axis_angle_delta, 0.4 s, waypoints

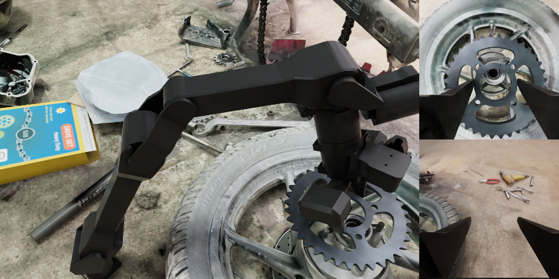R 351 -396 274, 75 2 -66, 1 -100 -2, 86. L 273 59 210, 1 -37 -93, -100 -3 0, 74. Camera -117 22 695, 54 44 -71, 63 -78 -1

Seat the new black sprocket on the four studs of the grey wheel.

left position: 0.2 -2.2 -0.7; rotation: -0.81 -0.30 -0.51 0.2; gripper: 3.3
